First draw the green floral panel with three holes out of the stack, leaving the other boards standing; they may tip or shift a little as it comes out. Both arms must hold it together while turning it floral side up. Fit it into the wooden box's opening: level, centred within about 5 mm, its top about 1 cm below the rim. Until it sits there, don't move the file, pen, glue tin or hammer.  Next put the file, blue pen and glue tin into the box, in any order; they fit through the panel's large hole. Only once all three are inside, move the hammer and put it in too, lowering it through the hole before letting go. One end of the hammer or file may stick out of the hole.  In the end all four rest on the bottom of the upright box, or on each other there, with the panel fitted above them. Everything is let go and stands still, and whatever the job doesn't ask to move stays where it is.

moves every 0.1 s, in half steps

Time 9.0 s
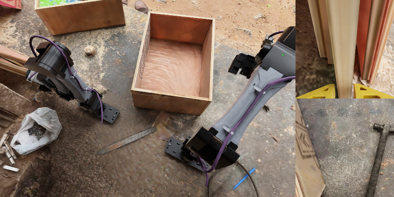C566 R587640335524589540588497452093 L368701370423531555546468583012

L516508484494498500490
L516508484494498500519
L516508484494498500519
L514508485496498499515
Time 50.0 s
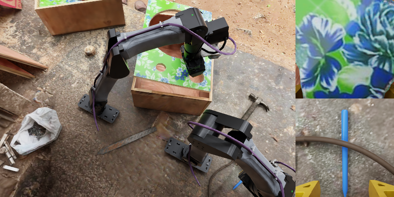C566 R598699252524596516561498421039 L544660356520597510526505403062

R500496500
hold
hold
hold
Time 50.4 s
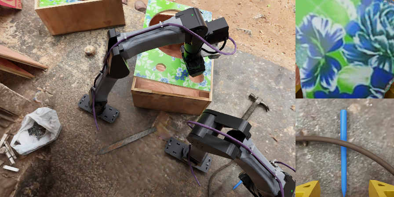C566 R598698252525596515561497421039 L544660356520597510526505403062

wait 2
L507504502506502492490
L516508505510504484490
L512512505512504484490
L514502504512506479490
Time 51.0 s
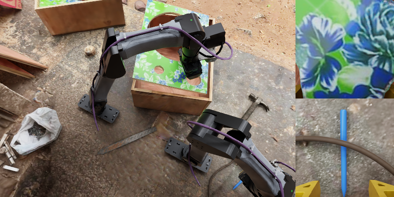C566 R598698251525596515561497421039 L542665356518598511526506404062

L518498503510506480490
L517502501509504482490
L519508500506504486490
L516514499505504490490
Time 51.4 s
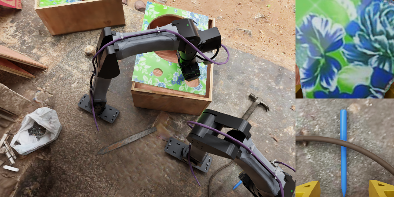C566 R598698251525596515561497421039 L542669356521597513526508404062

L514504498505504490490
L511498496503504491490
L507494489501502491490
L507494481499502492490
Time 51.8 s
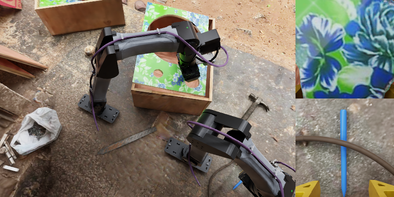C566 R598698251525596515561497421039 L542670356522597514526509404062

L505494475498502492490
L504494472498502492490
L504494472496502495490
L504494472496502493490
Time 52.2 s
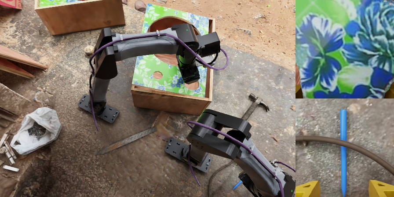C566 R598698251525596515561497421039 L542670354522596515525509404062

L504494472496502495490
L504494472496502495490
L504496472494502495490
L504496472494502495490
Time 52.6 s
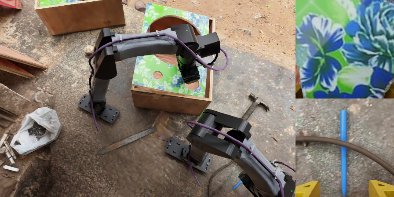C566 R598698252525596516561497421039 L542670355522596516525510404062

L504498472492502496490
L504498474492502496490
L502500474491502497490
L502502474491502497490
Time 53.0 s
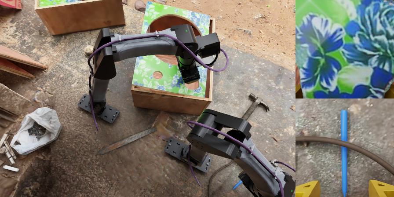C566 R598698252525596516561497421039 L542669355523596518525512404062

L502502474491502497490
L502502474491502497490
L502502474491502499490
L502502474491502499490
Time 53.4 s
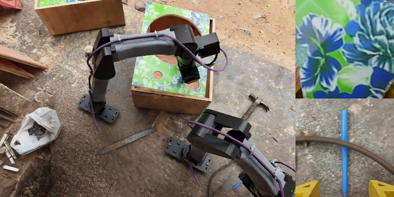C566 R598698252525596516561497421039 L542669355524595518525512404062

L504508472483504499490
L504514467477508501490
L503518470473508502490
L502524472471508503490
L502524472473506502490
L502522474476506503490
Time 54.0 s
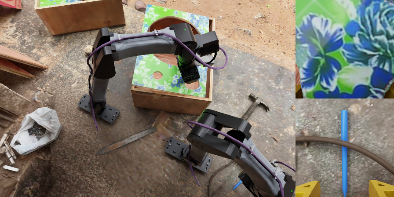C566 R598698252525596516561497421039 L542670354524596514525507404062

L502518474480508504490
L502518474482508504490
L502518474482508504490
L502518474482508504490
L502518474482508504490
L502518474482508504490
L502518474482506504490
L502518474482506504490
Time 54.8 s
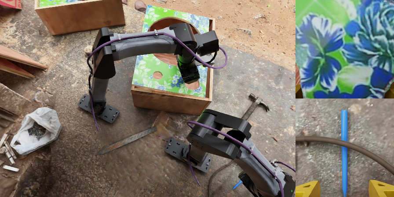C566 R598698252525596516561497421039 L542670354525596513525506403062

L500518475482506504490
L500518475482506504490
L500520475480506504490
L502520474480506504490
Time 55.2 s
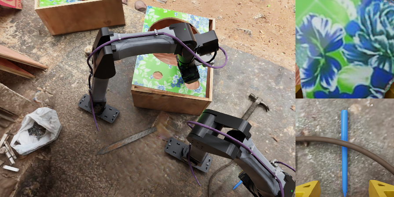C566 R598698252525596516561497421039 L542670354525596512525505403062

L502520474480506504490
L502518474482506504490
L502518474482506504490
L503518476483506505490
L503518476483506505490
L503518476482506504490
L503518476482506504490
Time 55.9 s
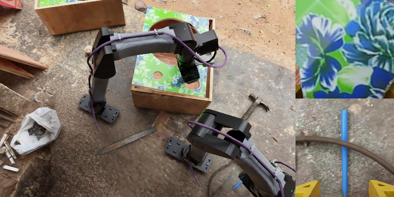C566 R598698252525596516561497421039 L542670354525596511525504403062

L503518476485506505490
L503518476485506505490
L503516476485504505490
L503516476487504504490
L503516476487504504490
L503516476487510504490
L505516475485514505490
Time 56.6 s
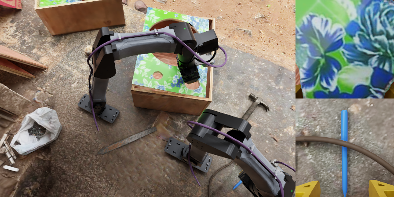C566 R598698252525596516561497421039 L542671354525596509524503403062

L505518475485516505490
L505518475485518505490
L504516478487514506490
L506514479490514507490
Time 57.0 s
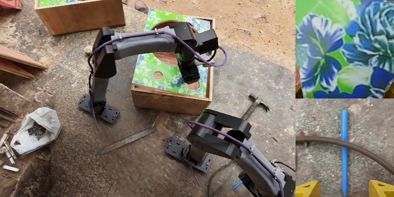C566 R598698252525596516561497421039 L542671354526596507523501403062

L514512483492510507490
L523510486495508506490
L532508490497508503490
L539504492498506501490
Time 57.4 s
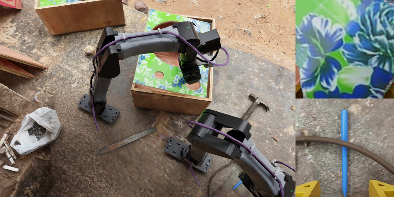C566 R598698252525596516561497421039 L544672354523597505523500403062

L533502492500506500490
L527502493499506498490
L525502494499508496490
L525502494501508496490
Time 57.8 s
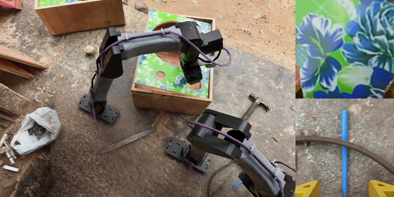C566 R598698252525596516561497421039 L544672353522597505523500403062

L525502494501508496490
L525502494501508496490
L525502494501508496490
L523504495500508494490
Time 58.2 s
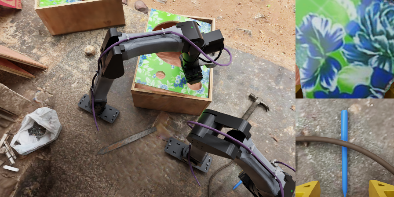C566 R598698252525596516561497421039 L544672353520598505523501403062

L523504495500508494490
L525504494500508494490
L515500493502504493490
L504496492505502490490
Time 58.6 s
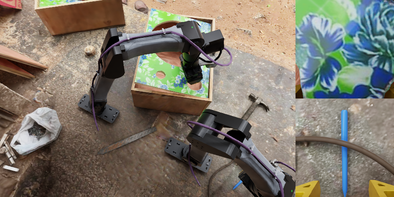C566 R598698252525596516561497421039 L544671353520598506523501403062

L492494488505500490490
L482492483507500489490
L480498483500500494490
L478504484494500500490
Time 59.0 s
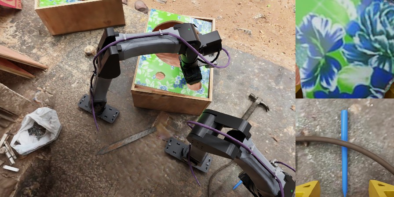C566 R598698252525596516561497421039 L544672353524597508523502403062

L478504484492500502490
L478504482492500502490
L478504484492500502490
L478504484492500502490
L478504482492500502490
L478504482492500502490
L478504482492500502490
L478504484492500502490
L480502483494506502490
L482502483495510504490
L482502483495512504490
L484500482497516503490
L484500484497514503490
L487500485497514503490
L495498491501512502490
L503494497503510503490
L515492502504508501490
L525488507506506500490
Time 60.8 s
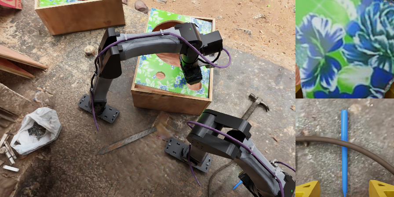C566 R598698252525596516561497421039 L544672353522597508523503403062

L525490507505508496490
L525492505505508494490
L525494505505508490490
L525494507505508490490
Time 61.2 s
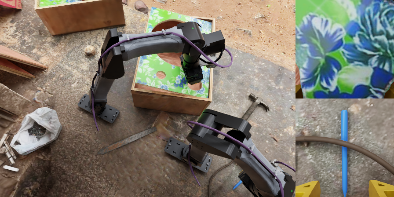C566 R598698252525596516561497421039 L545671353520598508523503403062

L525496507505508490490
L525496507505508490490
L525496505505508490490
L523496505505508490490
L513492502507504489490
L503490497509502489490
L491490490509502489490
L479486481507500489490
L476490483498500492490
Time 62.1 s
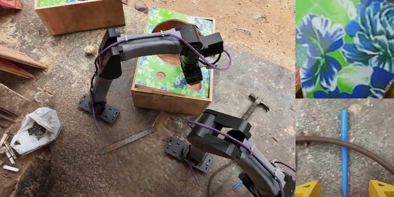C566 R598698252525596516561497421039 L545672353523597511522505403062

L474498485493500498490
L476498484492500501490
L476496483492500501490
L476496483492500502490
L476496483492500502490
L476496483492498502490
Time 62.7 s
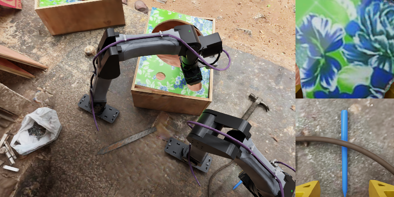C566 R598698252525596516561497421039 L545672353524596511522505403062

L474496483492500502490
L476496484492500502490
L476496484492500502490
L476496484492498502490
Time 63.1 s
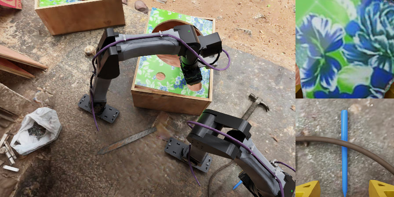C566 R598698252525596516561497421039 L545672353525596510522505403062

L476496484492500502490
L476496483494504502490
L478496482495508504490
L478494484495512504490
L480494483495514504490
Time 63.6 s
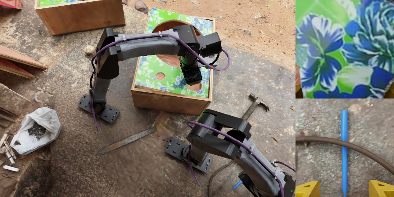C566 R598698252525596516561497421039 L545672353525596510522504403062

L481494485495514504490
L483494486495512506490
L491492492499510504490
L499490498501508504490
L511486501503506503490
L522484504504506501490
L520486504504506499490
L520488504503506497490
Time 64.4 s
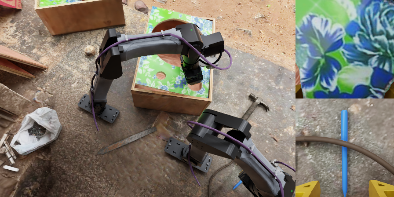C566 R598698252525596516561497421039 L545671353522597510522505403062

L520490504505506494490
L520490504505506494490
L520490504504506492490
L520490504504506492490
L520490504504506492490
L520490504504506492490
L531496499493510483490
L542500493481512474490
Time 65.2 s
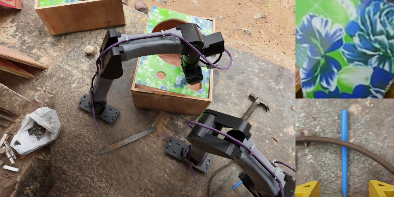C566 R598698252525596516561497421039 L545671353522597510522505403062

L541504496480510471490
L537506499483510467490
L536504501488506468490
L532504502488504468490
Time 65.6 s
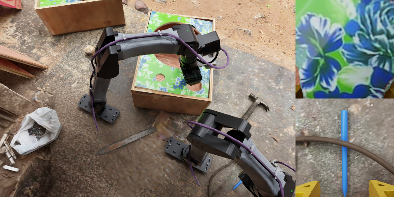C566 R598698252525596516561497421039 L545673353527596506522500402062

L530504507487496473490
L528506510488488476490
L529506512487484479490
L530508516488478481490
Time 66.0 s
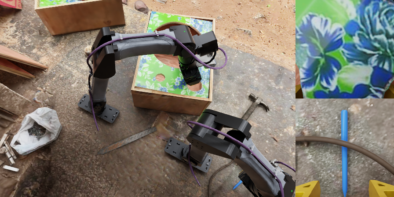C566 R598698252525596516561497421039 L545673353531595506522500402062

L531508518489474478490
L531510519489472478490
L531512518489480478490
L530512514493490479490
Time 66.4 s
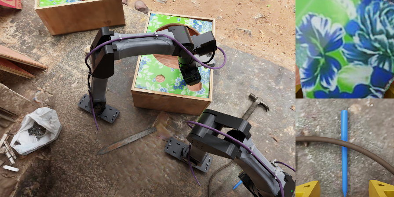C566 R598698252525596516561497421039 L545674353533594505523497403062

L529512512496498480490
L527510512496502480490
L526508511496506480490
L526510511498510480490
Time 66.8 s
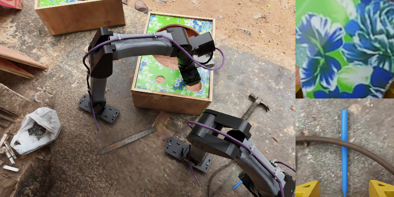C566 R598698252525596516561497421039 L545675353535594506523497403062

L521512508496506480490
L517514507496504480490
L508518504497502484490
L500522500496502487490
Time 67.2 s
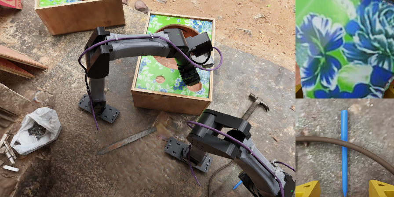C566 R598698252525596516561497421039 L546675353539592506523496403062

L500522500497502490490
L500522500496504493490
L500522500
L500524500
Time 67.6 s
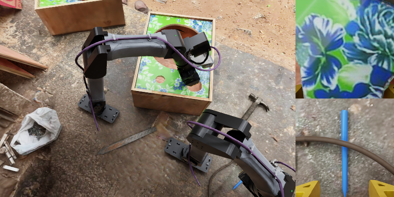C566 R598698252525596516561497421039 L546675353542591506523495403062

L500522500
L500522500
L500522500
L500522500
L501512496497502497516
L501500491497502497516
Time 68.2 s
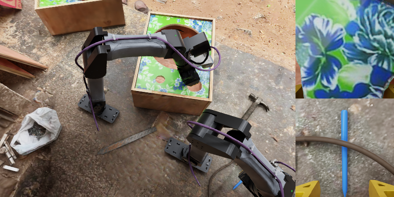C566 R598698252525596516561497421039 L546674353543590506522496402070

R503500497 L497500490496502499514
R506498494497498497500 L484506497493494504500
R507520483496498495500 L469484495492492507500
R508540472494498494500 L451464492490492509500
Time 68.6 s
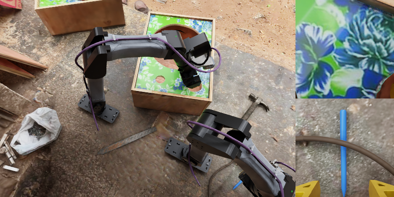C566 R598698251526595515561496420039 L547674352544590505518497402077

R509564476496498495500 L437428495490488507500
R506584492500498500500 L427398500487482506500
R502576506503496503491 L389404527484466503500
R503558510501498502491 L349436554481450506500
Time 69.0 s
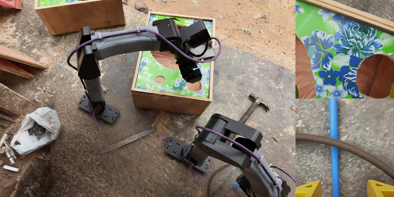C566 R598707249525596515560497420033 L543657352551586504518494402077

R504542507500498500495 L310486575476436516500
R501536508 L297522581472428525500
R497536509 L300544571469428529500
R495536512 L306550563469430529500
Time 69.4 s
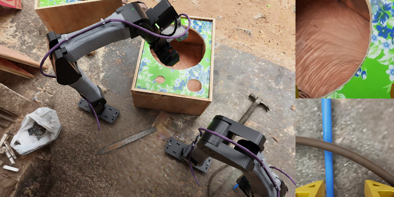C566 R599710248527595514560495420031 L519653366549586513543489410077

R493536513 L305552559469430527500
R493538513 L305554553470430524500
R493538513 L309558548470430524500
R493538513 L314564542472430524500
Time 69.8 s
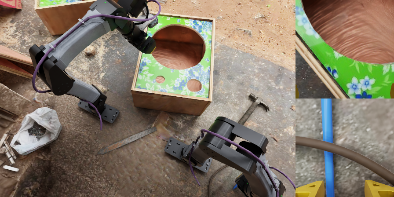C566 R599712248526595514560495420031 L494655381540588524570487429077

R492536513 L317570539472432524500
R490536516504498505500 L320574534473432521500
R490532516504498505500 L321576531474430519500
R490528514504498505500 L327578529476430516500
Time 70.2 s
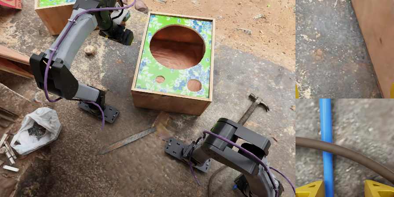C566 R599714248526595515560496420031 L468662393525592530589490456077

R490526514 L332580532481428514500
R490526514 L336582537483426514500
R490526514503498503469 L337590541483424514500
R490526516503498503469 L333596542485422513500
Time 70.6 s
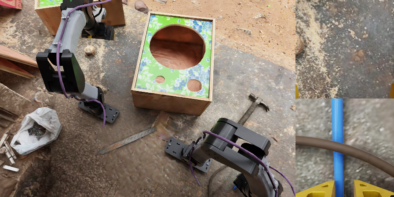C566 R597714250524595518560500420007 L445671403512593535599492486077

R501524502498498501489 L345606534487428511500
R506524494493498498500 L358612528488430508500
R506524494493498498500 L405620498482448504500
R506524494493498498500 L443622472477460501500
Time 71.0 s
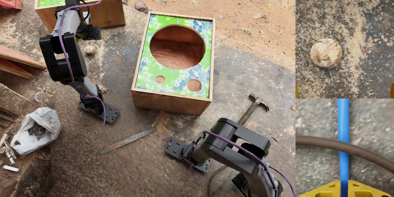C566 R597714251524595519560501420002 L429685411501594535600496507077

R506524494493498498499 L468590458479470498500
R506524494493498498499 L474558458481472500500
R506524494493498498499 L473534462483472499500
R506524494493498498499 L475532460483472499500
